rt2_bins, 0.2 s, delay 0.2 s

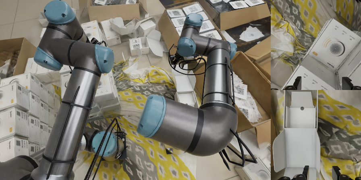R 407 -256 244, -6 0 -100, 2 100 0, 44. L 370 229 413, 23 0 -97, -67 72 -16, 73. Camera -111 41 973, 46 -2 -89, -9 -100 -2

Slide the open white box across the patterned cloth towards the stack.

0 128 128 127 128 129 128 157 129 120 127 115 141 165 72
